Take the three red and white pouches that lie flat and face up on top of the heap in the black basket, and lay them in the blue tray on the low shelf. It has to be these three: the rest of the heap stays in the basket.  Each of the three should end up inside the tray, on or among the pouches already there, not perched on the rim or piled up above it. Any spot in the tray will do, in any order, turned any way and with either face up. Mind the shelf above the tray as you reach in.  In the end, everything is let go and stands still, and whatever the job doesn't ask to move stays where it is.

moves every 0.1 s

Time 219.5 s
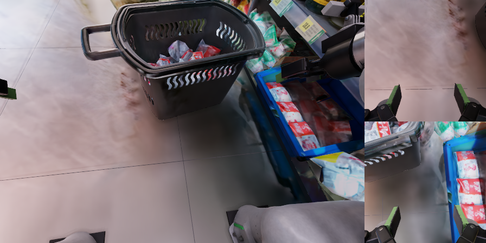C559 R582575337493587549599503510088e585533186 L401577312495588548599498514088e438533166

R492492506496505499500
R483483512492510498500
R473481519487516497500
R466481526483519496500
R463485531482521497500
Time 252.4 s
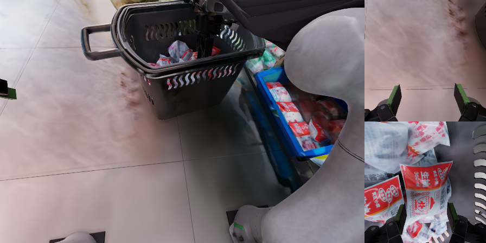C559 R529609388504592461511461409070e567532304 L401577312495588548599498514088e438533166

hold
hold
hold
R500512495497500499500
R499524490494499499500
R499530491494499499500
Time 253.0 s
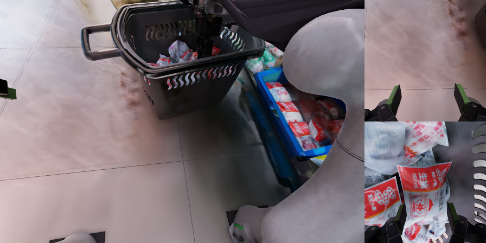C559 R529610387505591459511459409070e567532304 L401577312495588548599498514088e438533166

R499532493496500499500
R499525499
R500518504
R499510510
R499507515
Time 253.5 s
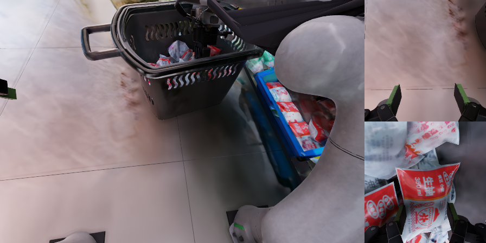C559 R529618385505589455511454412070e566536307 L401577312495588548599498514088e438533166

R499506513
R500507509
R501507505
R501507501
R502507498
R502507495
R503507492
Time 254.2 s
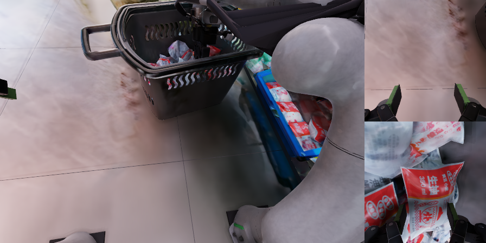C559 R529619387505589455511455412070e566537308 L401577312495588548599498514088e438533166

R503507490
R504506486
R504505483
R503503482503493500500
R503500480502487500500
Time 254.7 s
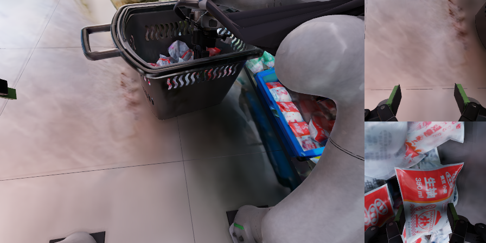C559 R528621384506589455513454412070e566535307 L401577312495588548599498514088e438533166

R503499478502481500500
R504500479502478499500
R507500481503482498500
R510499483503488498500
R512498486503493498500
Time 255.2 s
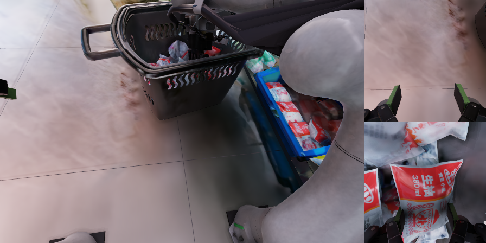C559 R527621379512589456528454416070e565532304 L401577312495588548599498514088e438533166

R513498487502495498500
R512493490502496498500
R512487492501496498500
R512479491500496498500
R513473490499496497500
